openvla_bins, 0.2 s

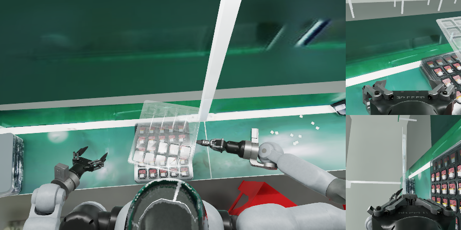R 98 109 1088, -96 -14 22, 16 35 92, 2. L -322 149 1126, 30 -45 84, 95 26 -20, 93. Camera 1287, -1 -39 -92

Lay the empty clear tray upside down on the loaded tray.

130 122 110 139 138 132 0 131 131 129 120 138 123 127
